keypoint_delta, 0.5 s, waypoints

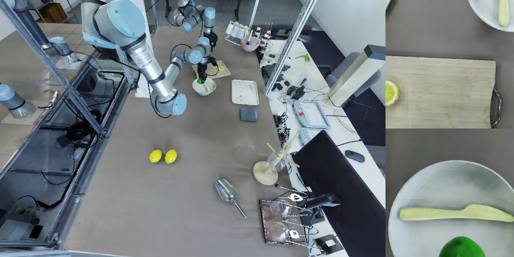R 75 854 1084, 0 100 0, 35 0 -94, 52. L 126 781 1365, 0 100 1, -94 0 -34, 88. Camera 997, 1 81 58, 100 -1 0

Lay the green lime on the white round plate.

R500536504509500475491500525 L500500500504500502496500499
